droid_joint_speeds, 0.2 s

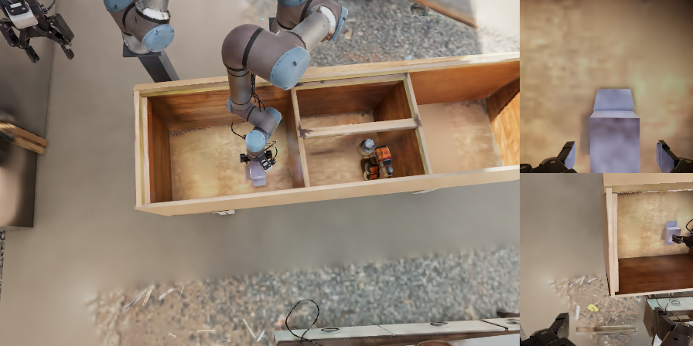R joints 45 -126 112 -94 -69 -42, 375 -363 816, 47 4 -88, -3 100 3, 88. L joints 56 -29 116 -176 -90 -38, 481 149 128, 0 0 -100, -9 100 0, 88. Camera 855 157 1488, -22 1 -97, 4 100 0

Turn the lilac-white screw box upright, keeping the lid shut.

[0.00, 0.00, 0.00, 0.00, 0.00, 0.00, 0.00, 0.09, 0.72, -0.56, -0.16, 0.00, 0.09, 0.00]
